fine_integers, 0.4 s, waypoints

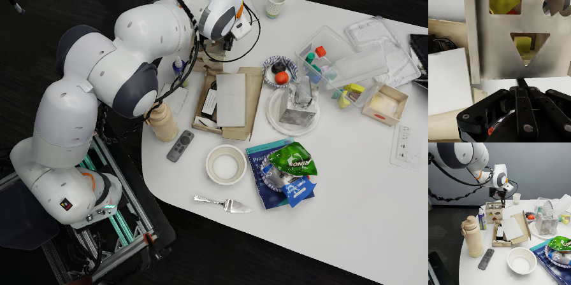R 702 223 130, 12 4 -99, 66 75 11, 0. Camera 280 -306 1076, 15 23 -96, 84 -55 0
70237,22339,13009,10802,28440,1221,0

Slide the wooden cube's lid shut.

71356,21785,15148,10694,28269,1138,20
